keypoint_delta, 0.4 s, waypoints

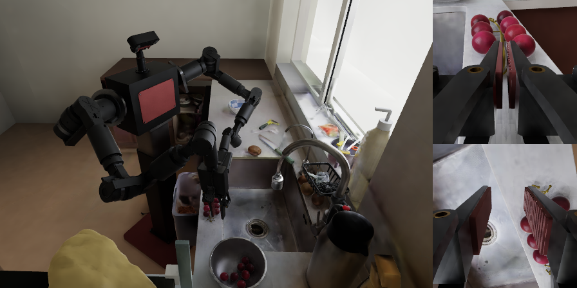R 7 761 654, 10 99 -3, -92 10 38, 31. L -14 806 800, -20 28 -94, -98 0 21, 3. Camera 824, 0 57 82, 100 0 0

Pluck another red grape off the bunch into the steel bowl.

R466518537479506508469495508 L500500500504500499495500501
